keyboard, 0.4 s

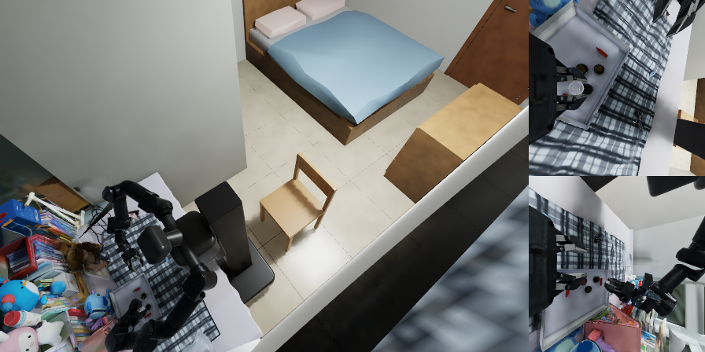R -762 1689 357, 54 42 -73, -81 0 -59, 43. L -718 1767 133, 11 88 47, 89 12 -44, 27. Camera 1846, 0 86 51, 100 0 0

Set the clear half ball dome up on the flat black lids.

R> d1 s1 L> a1 f16 s3 k5 q3 l4 x6
